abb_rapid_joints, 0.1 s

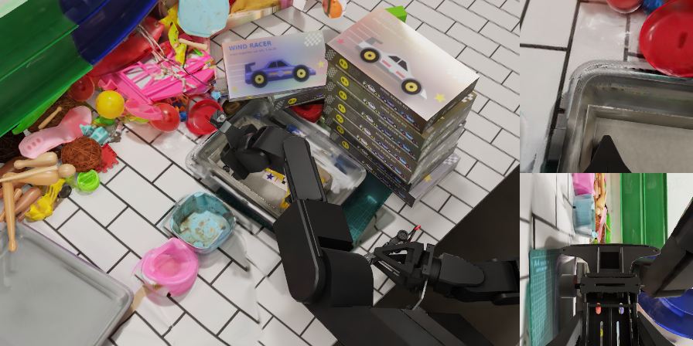R joints 9 22 48 -108 82 -4 20, 299 -7 84, 87 50 0, 0 0 100, 35. L joints 55 9 -46 33 40 46 -38, 679 53 64, 64 17 -75, 25 -97 0, 0. Camera 122 459 1151, 38 -34 -86, -67 -74 0
T_ROB_R: MoveAbsJ [8.8,21.7,47.6,-107.9,82.1,-3.9,20.3], vmax, fine, tool0;
T_ROB_R: g_MoveTo 35.3;
T_ROB_L: MoveAbsJ [55.4,8.8,-46.1,32.9,40.0,45.7,-38.0], vmax, fine, tool0;
T_ROB_L: g_MoveTo 0.0;

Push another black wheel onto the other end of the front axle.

T_ROB_R: g_MoveTo 0.0;
T_ROB_L: MoveAbsJ [54.9,9.6,-45.1,29.7,41.0,44.3,-35.9], vmax, fine, tool0;
